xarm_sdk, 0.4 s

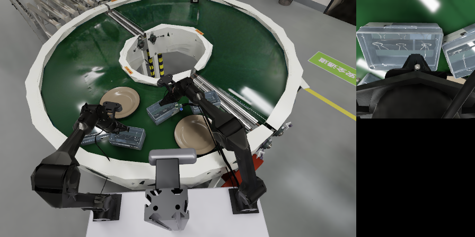R 472 4 113, 38 30 -87, -57 82 3, 0. L 305 260 105, 19 -5 -98, 23 97 0, 0. Camera -128 -18 877, 54 -2 -84, -6 -100 -2
right.set_servo_cartesian([472.2, 4.1, 113.0, 177.9, 29.2, -146.0])
right.set_gripper_position(0)
left.set_servo_cartesian([305.5, 260.4, 105.4, -179.8, 11.2, 166.5])
left.set_gripper_position(0)

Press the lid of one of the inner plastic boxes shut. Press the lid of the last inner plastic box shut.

right.set_servo_cartesian([459.0, -3.8, 75.4, 178.7, 21.8, -146.1])
left.set_servo_cartesian([293.0, 265.8, 70.7, -180.1, 6.4, 166.0])
